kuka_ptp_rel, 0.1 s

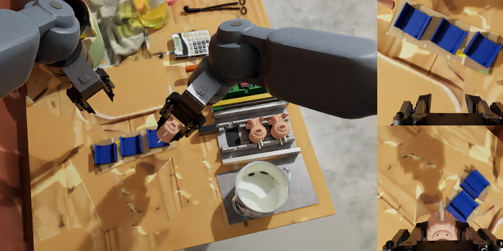R joints -130 -71 89 87 45 13 -49, 423 108 105, -21 51 -84, 59 75 30, 36. L joints 101 68 -43 -91 -36 -25 48, 492 262 108, 0 1 -100, -65 76 0, 47. Camera 158 -8 868, 35 8 -93, 3 -100 -7

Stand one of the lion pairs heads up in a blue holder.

R: PTP_REL {A1 -1.56, A2 -0.05, A3 0.68, A4 -0.79, A5 2.81, A6 -0.86, A7 0.58}
R: GRIP(0.0)
L: GRIP(48.1)
